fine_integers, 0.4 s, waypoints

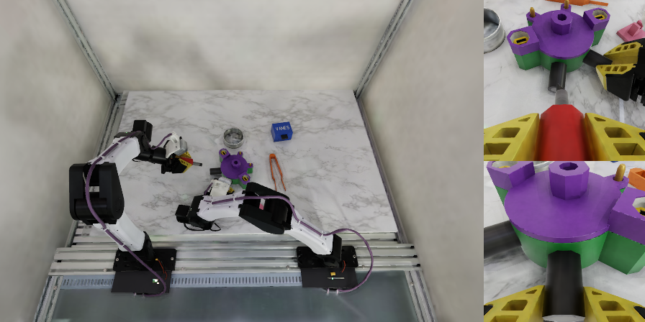R 248 41 26, 84 -34 -43, -37 -93 0, 26. L 310 171 121, 9 -82 -56, -98 -16 8, 30. Camera -171 -4 943, 51 -2 -86, -1 -100 1
24823,4102,2563,24518,-4706,15426,2590,31021,17077,12106,17924,-14570,8721,2972

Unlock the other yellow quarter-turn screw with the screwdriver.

24830,4110,2561,24525,-4719,15427,0,31133,16771,14813,17031,-14613,9895,0
